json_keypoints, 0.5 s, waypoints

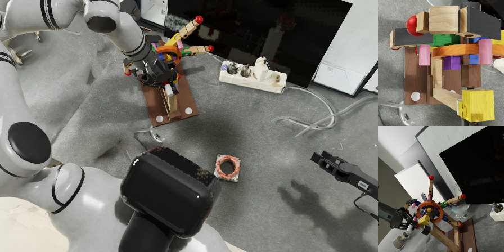R 340 -201 289, 23 90 -38, 60 -43 -67, 43. L 341 202 245, 21 -19 -96, 72 -64 28, 14. Camera 2 -65 1013, 32 19 -93, 51 -86 0
{"right": {"points": [313.1, -308.9, 334.1, 321.6, -187.6, 309.8, 359.2, -214.8, 267.7]}, "left": {"points": [316.1, 224.4, 360.0, 353.2, 191.4, 249.5, 328.9, 212.9, 240.0]}}

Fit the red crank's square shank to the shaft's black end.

{"right": {"points": [313.0, -308.8, 334.2, 321.5, -187.4, 309.9, 359.2, -214.8, 267.5]}, "left": {"points": [318.9, 222.2, 347.6, 350.8, 193.5, 235.1, 336.4, 206.2, 229.5]}}
